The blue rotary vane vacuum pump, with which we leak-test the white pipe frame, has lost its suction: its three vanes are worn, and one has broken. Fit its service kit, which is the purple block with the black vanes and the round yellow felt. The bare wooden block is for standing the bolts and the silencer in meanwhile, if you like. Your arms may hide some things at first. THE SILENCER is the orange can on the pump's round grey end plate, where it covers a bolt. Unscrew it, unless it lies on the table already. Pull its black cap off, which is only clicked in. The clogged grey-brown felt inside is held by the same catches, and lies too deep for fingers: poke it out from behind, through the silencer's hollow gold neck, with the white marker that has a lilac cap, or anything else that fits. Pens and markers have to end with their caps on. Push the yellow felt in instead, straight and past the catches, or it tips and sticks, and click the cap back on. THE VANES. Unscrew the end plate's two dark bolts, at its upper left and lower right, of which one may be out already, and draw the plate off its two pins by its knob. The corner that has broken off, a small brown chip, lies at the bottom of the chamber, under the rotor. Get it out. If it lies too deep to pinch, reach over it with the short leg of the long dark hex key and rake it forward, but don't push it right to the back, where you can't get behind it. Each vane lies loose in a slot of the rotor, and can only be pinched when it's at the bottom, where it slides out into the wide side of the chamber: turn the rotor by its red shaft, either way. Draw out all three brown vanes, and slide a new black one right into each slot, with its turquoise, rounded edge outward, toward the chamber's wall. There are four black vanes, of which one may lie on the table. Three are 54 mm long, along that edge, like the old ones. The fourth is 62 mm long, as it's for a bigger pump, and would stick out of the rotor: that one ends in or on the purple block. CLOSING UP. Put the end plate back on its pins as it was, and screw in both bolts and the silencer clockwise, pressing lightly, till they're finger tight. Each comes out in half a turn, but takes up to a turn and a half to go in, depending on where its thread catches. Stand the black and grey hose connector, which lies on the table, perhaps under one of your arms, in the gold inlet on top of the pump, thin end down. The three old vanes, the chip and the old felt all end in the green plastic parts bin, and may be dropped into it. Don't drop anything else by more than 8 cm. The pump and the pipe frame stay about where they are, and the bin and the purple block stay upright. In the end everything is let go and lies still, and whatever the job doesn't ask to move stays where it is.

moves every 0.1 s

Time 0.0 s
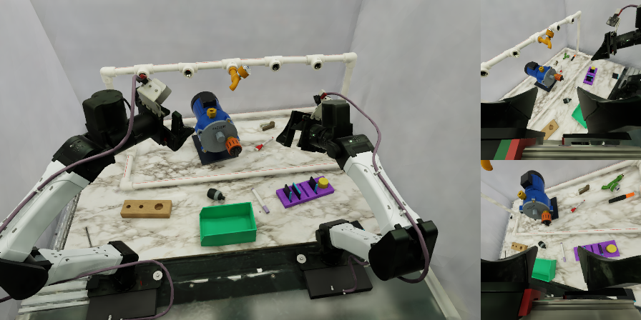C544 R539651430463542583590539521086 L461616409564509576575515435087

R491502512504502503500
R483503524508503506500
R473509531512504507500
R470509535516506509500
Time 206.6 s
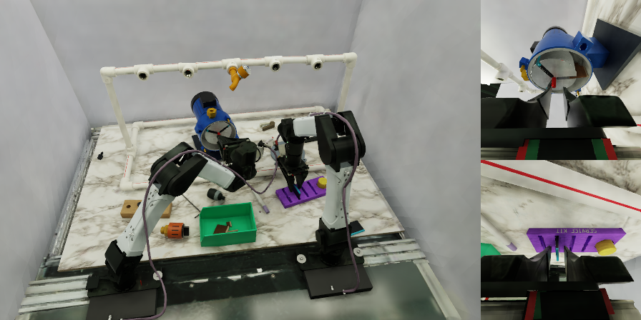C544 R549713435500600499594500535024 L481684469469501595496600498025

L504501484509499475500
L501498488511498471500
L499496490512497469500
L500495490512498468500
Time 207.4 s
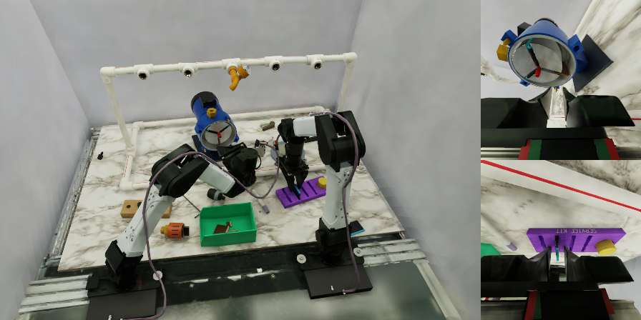C544 R549713435500600499594500535024 L482693465469503595542590511021

L503487489515498465495
L503487490515498465500
L504487490515498464500
L504486490515498464500
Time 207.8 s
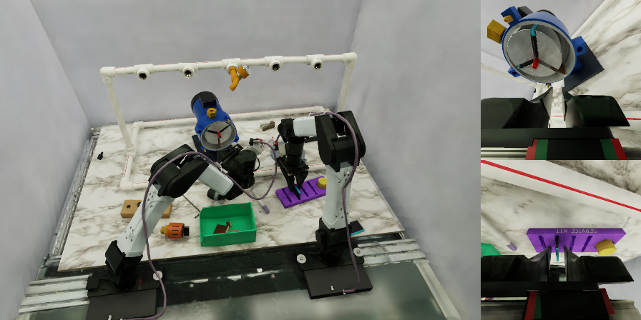C544 R549713435500600499594500535024 L482696464470503595564575518019

L504486490515498464500
L504486491515497464500
L504487491515497465500
L504488491514498465500
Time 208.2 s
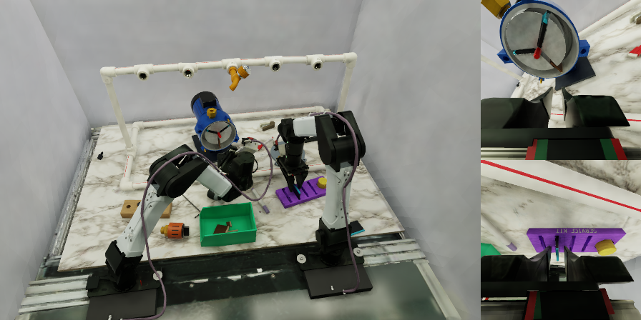C544 R549713435500600499594500535024 L483697463469503595579556524019

L504488490514498465500
L504487491514498465500
L506485492515498464500
L506486492515498465500
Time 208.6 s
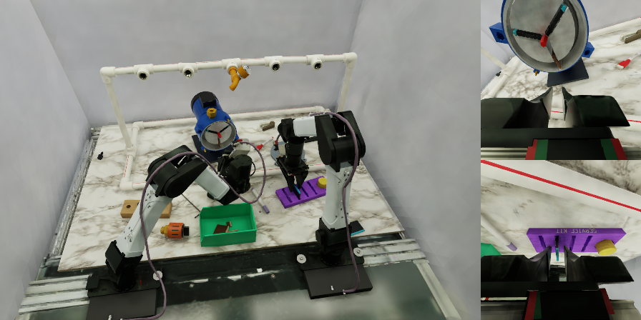C544 R549713435500600499594500535024 L482700461469503595592528529019

L502485502513498470500
L498483511511498476500
L496482517509498482500
L495482519507499487500
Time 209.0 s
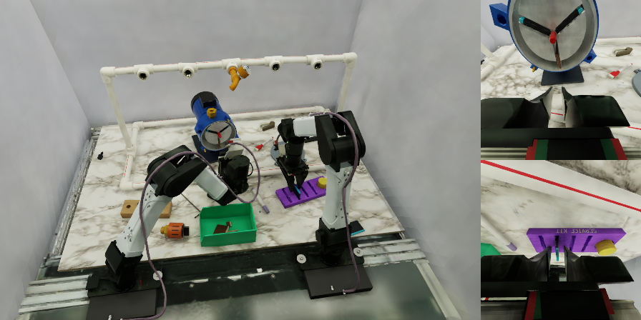C544 R549713435500600499594500535024 L482701463468503595594510531019

L497482519506499490500
L502482517506500492500
L505483515505501493500
L505487513504501495500
